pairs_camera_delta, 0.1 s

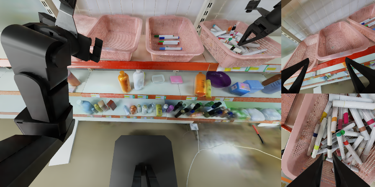R 458 -230 397, -10 32 94, 85 -46 25, 24. L -188 -188 300, 0 -62 78, 91 33 26, 99. Base. Camera 338, 0 -50 -87

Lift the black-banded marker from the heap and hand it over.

R: position x=+6 y=+3 z=+4 rotation rx=-1.3 ry=+0.1 rz=+0.5 grip=+1 | base forward=+0 left=+0 turn_left=+0.0
